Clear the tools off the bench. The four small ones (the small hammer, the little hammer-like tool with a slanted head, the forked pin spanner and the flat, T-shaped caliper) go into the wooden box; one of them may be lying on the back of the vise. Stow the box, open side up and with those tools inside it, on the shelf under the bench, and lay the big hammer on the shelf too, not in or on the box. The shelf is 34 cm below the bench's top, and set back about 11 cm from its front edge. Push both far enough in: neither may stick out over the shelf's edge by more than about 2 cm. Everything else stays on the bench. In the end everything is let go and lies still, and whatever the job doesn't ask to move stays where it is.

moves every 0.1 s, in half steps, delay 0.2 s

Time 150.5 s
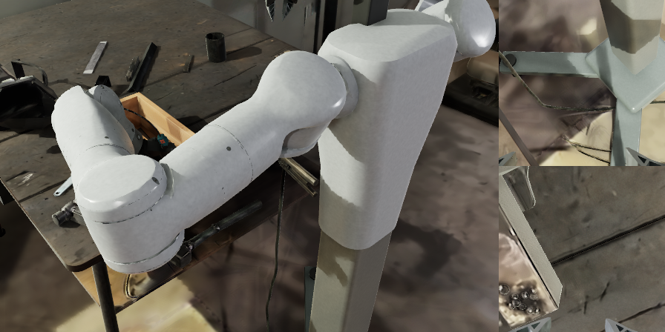C539 R518629565495598517403500475023e589547524 L463668442548584523505523403047e463600358

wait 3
L493500502498500500500e495496505
L480504505492492498500e484488515
L463510509484482498500e472480528
L445518515478474498500e463472542
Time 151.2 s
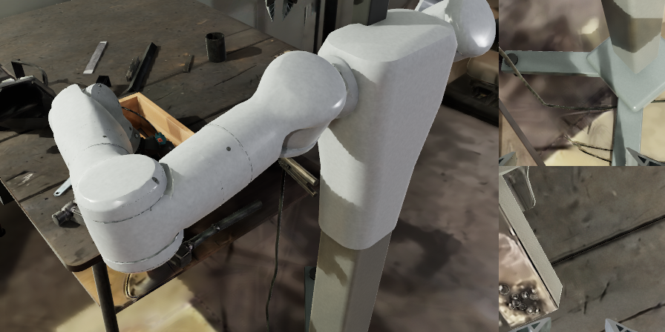C539 R518629565495598517403500475023e589547524 L461667443548585522507522403047e461599361

L428522523473466499500e454466559
L412526529469460500500e448464574
L400526537466456506500e448460590
L388522544464454512500e452460601
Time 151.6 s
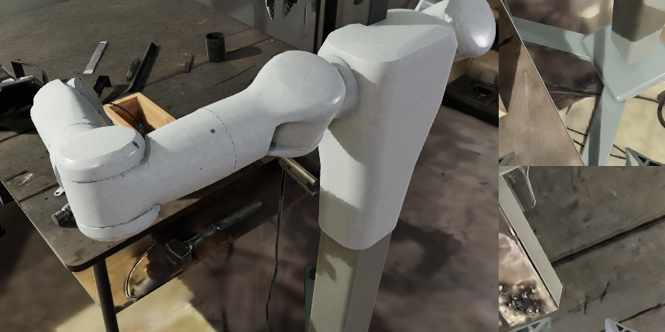C539 R518629565495598517403500475023e589547524 L447671447545588518531504405047e454593371

L385518554467452516500e458464611
L386516560468452519500e466470617
L390510567471454524500e477476622
L399504573477456525500e486484620
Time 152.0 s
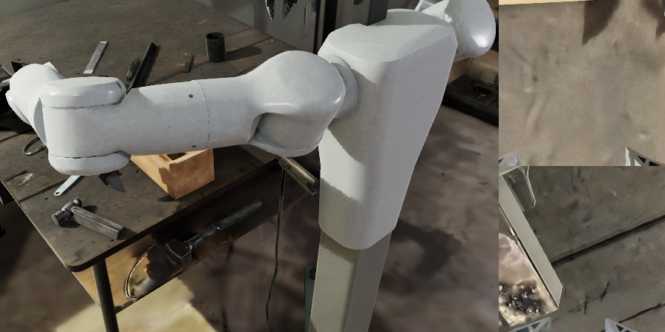C539 R518629565495598517403500475023e589547524 L424674458530595510563488424047e446586392

L413496575481460526500e496490614
L426492574483464525500e504494608
L445488573488470522500e510498598
L458490562491476520500e511502577
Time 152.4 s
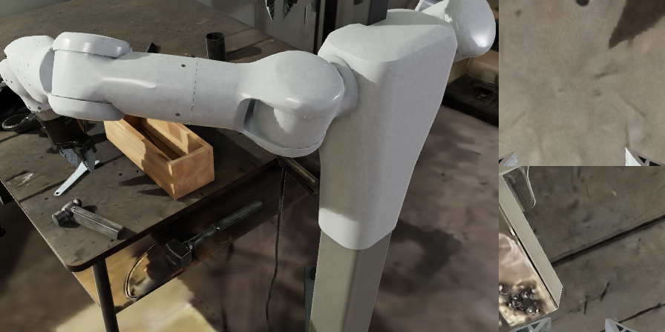C539 R518629565495598517403500475023e589547524 L405673473511599504585492448047e444583413

L472492546494484515500e511502556
L486496530498492508500e508502535
L494500509e503502513
hold
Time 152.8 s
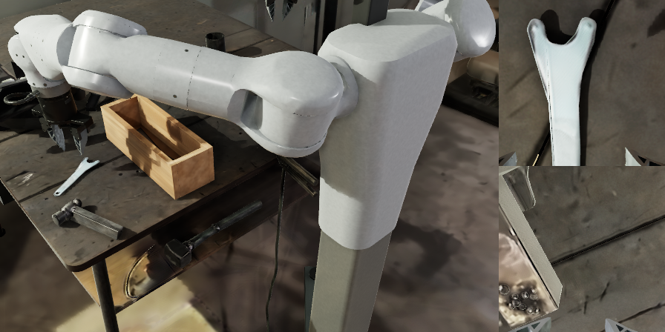C539 R518629565495598517403500475023e589547524 L399671483500600501592500460047e445583426

hold
hold
hold
hold
hold
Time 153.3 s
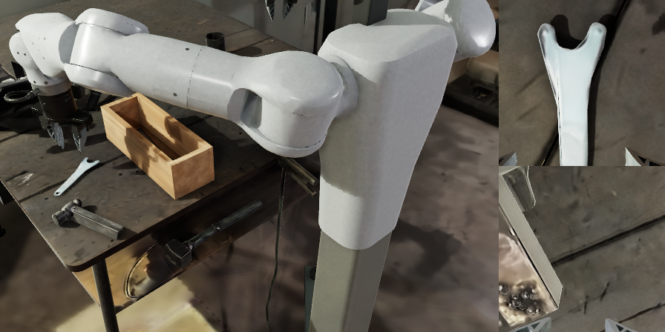C539 R518629565495598517403500475023e589547524 L398671483500600500592500460047e446583427

hold
L500512500
L500524500
L500530498
L502530500
L502530500
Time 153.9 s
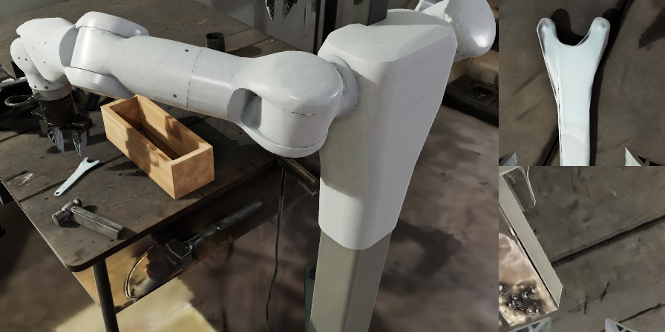C539 R518629565495598517403500475023e589547524 L398675482500600500592500460047e445585427

L504526501
L504526501
L501526502
L501530502
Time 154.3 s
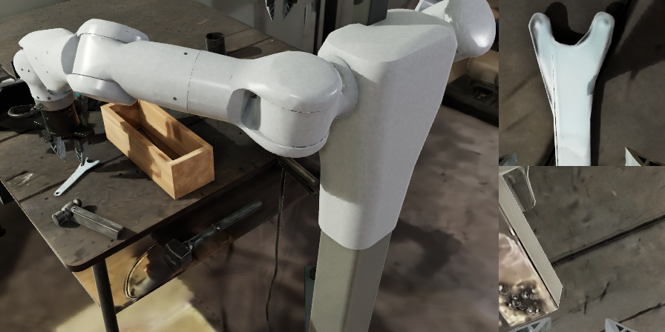C539 R518629565495598517403500475023e589547524 L398680482500600500592500461047e445588428

L501530502
L504530501
L503524503
L503516503500500500490
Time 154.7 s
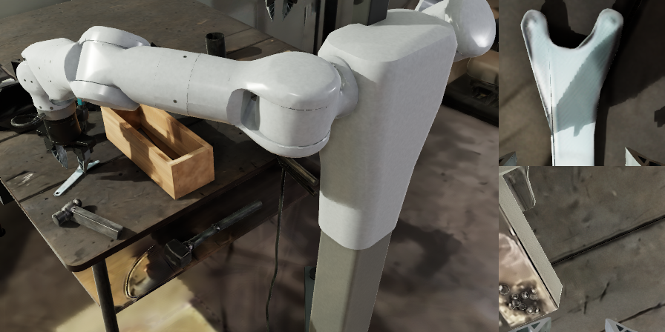C539 R518629565495598517403500475023e589547524 L398686482500600500592500461047e445591429

L501510502500500500490
L501504502500500500484
L501504504500500500488
L499504504500500500492
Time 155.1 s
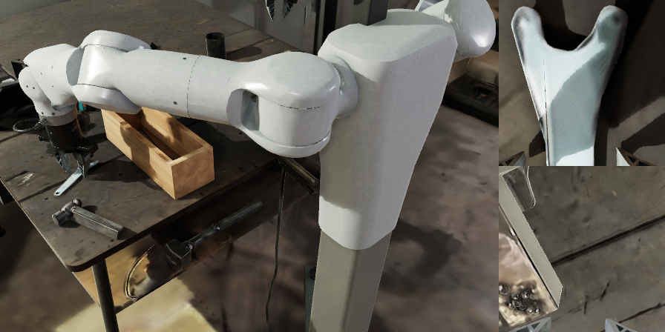C539 R518629565495598517403500475023e589547524 L398688482500600500592500461035e446593430

L497500503
hold
hold
hold
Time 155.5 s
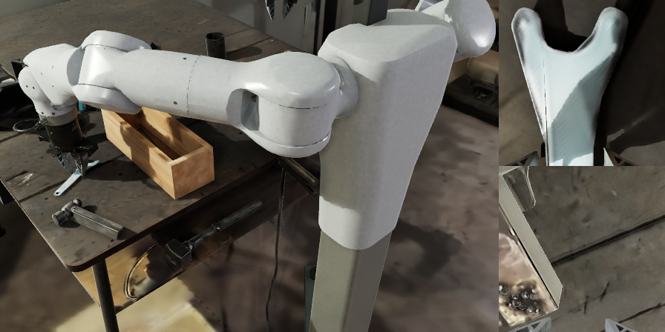C539 R518629565495598517403500475023e589547524 L398688482500600500592500461028e446593430

L501500502500500500472
L501500502500500500472
L501500502502500500481
L500500500502500500481
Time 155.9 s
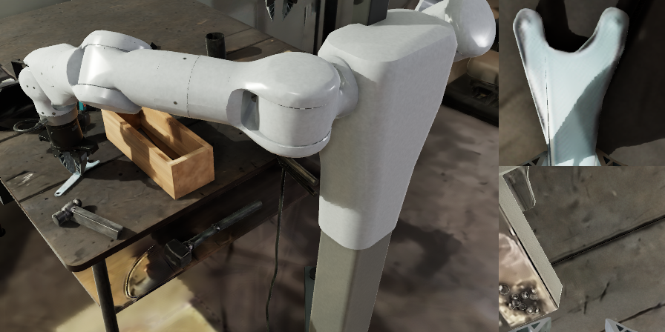C539 R518629565495598517403500475023e589547524 L398688482500600500592500461020e446593430

L502500499500500500481
L502488499
L500476500
L496466501
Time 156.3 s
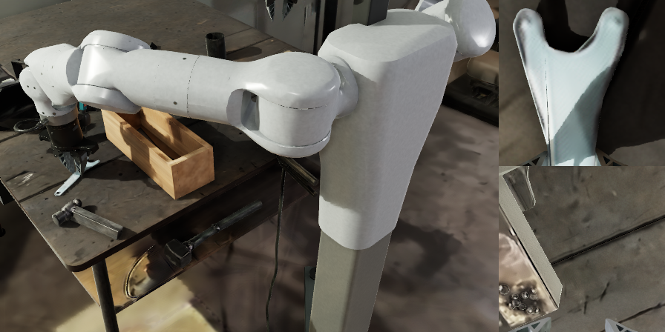C539 R518629565495598517403500475023e589547524 L399688482500600500592500461020e445592429

L496466501
L496466499
L496466499
L496468501
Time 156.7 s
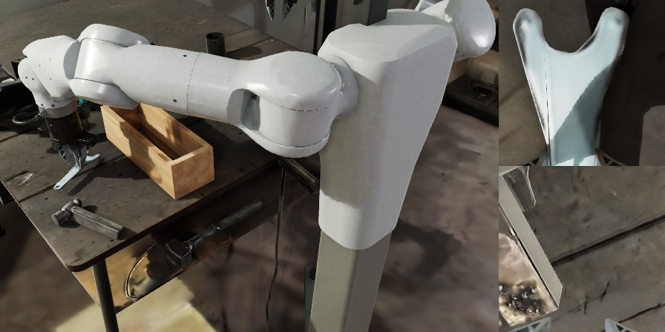C539 R518629565495598517403500475023e589547524 L399682482500600500592500461020e445589428

L496468501
L496466501
L496466499
L496466499
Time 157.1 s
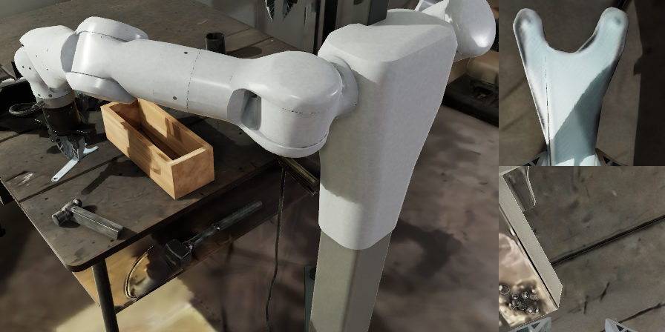C539 R518629565495598517403500475023e589547524 L399676482500600500592500461020e445586427

L496466499
L496464501
L496468501
L496480501
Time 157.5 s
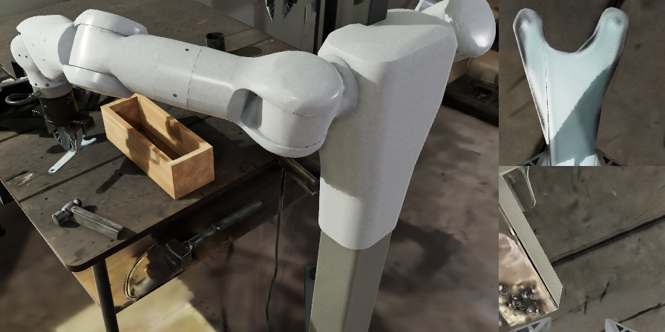C539 R518629565495598517403500475023e589547524 L399670482500600500592499461020e445583426

L496492499
L496496499
L496496499
L496496499
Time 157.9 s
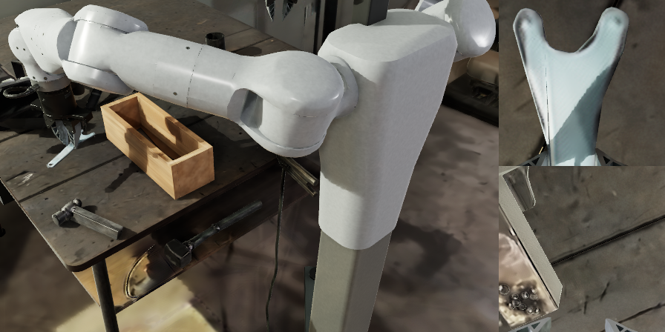C539 R518629565495598517403500475023e589547524 L399668482500600500592500461020e446581425

L498496500
hold
L495496505499506504490e501496502
L485492517498522516490e504488507
L478480540498546531490e509474515
L479466565496568540490e515460520
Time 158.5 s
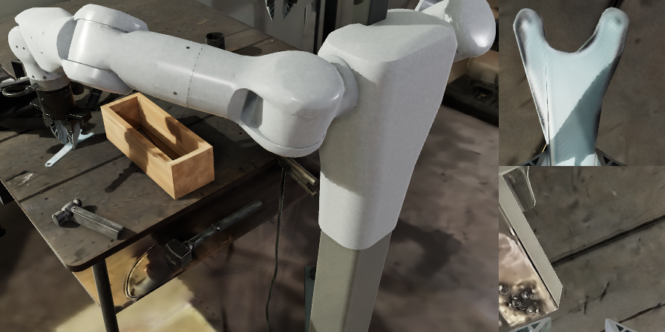C539 R518629565495598517403500475023e589547524 L397667483495600499589505455020e446579426

L488452590495584546490e522450526
L509442612496598547490e529440526
L540440619493608544490e533432523
L575450610488612538490e540430520
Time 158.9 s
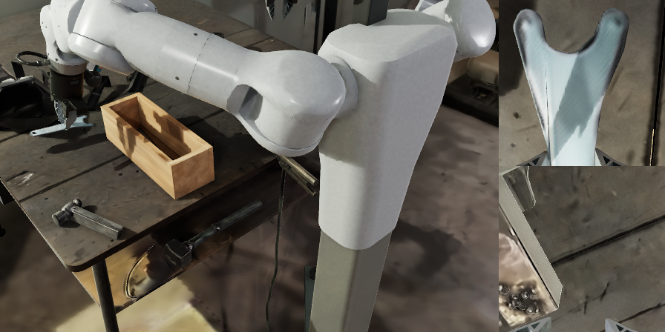C539 R518629565495598517403500475023e589547524 L394657503462592513534527410020e451569430

L608468587485612527490e543428517
L626486550479604517490e547430512
L626502509473590510490e548436508
L617514478470576505490e544444505
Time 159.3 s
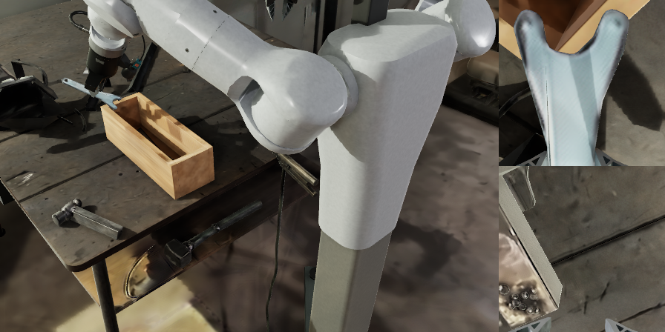C539 R518629565495598517403500475023e589547524 L412652519463587532463518409020e458558433

L596518456471560501490e539454502
L572516452476542498490e531466500
L539510467484524498490e520480501
L516502485494510500490e508492500
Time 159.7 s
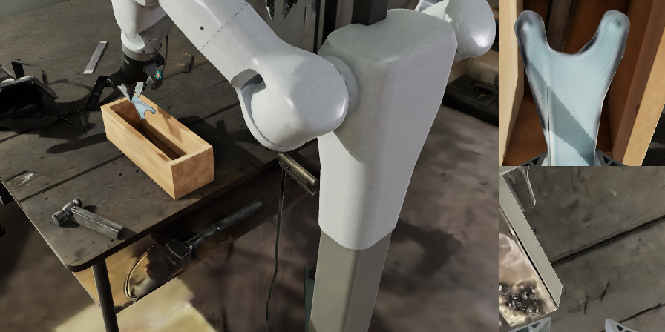C539 R518629565495598517403500475023e589547524 L433655512477593528426502433020e465549434

L503500497
hold
hold
hold
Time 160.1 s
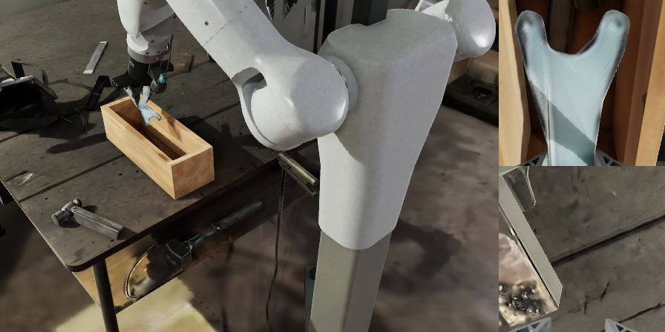C539 R518629565495598517403500475023e589547524 L434656510478594527423500436020e466547434

L500512502
L500524502
L500532500
L500532502
L500534502
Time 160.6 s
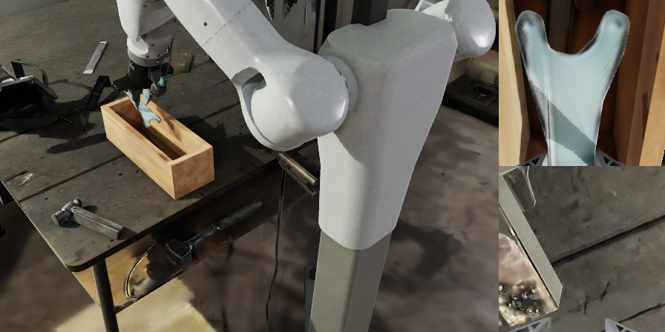C539 R518629565495598517403500475023e589547524 L434660511478594527423500436020e466549435

L500534500
L500532498
L500532498
L500534500
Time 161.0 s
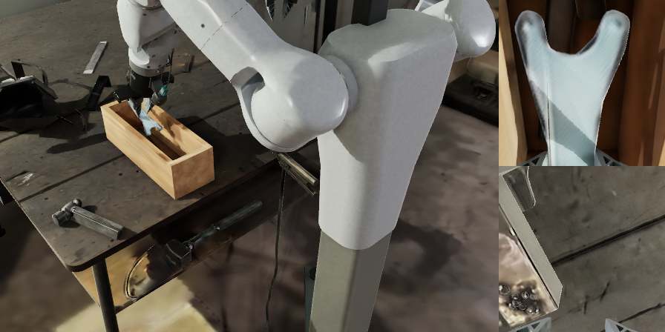C539 R518629565495598517403500475023e589547524 L434665511478594527423500436020e464552438

L500534498
L500534498
L502532499
L502526499
